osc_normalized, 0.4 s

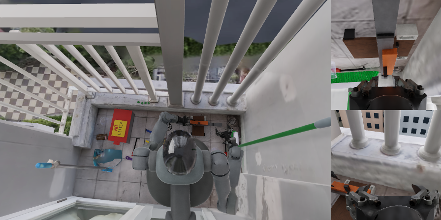R 302 -345 233, 78 21 -59, 26 -97 0, 97. L 346 -130 130, -2 -86 -51, 100 -4 2, 31. Camera -11 6 1834, 26 7 -96, 4 -100 -7

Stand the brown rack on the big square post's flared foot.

[0.000, 0.000, 0.000, 0.000, 0.000, 0.000, -1.00, 0.001, -0.049, -0.030, -0.011, 0.001, 0.014, 0.38]
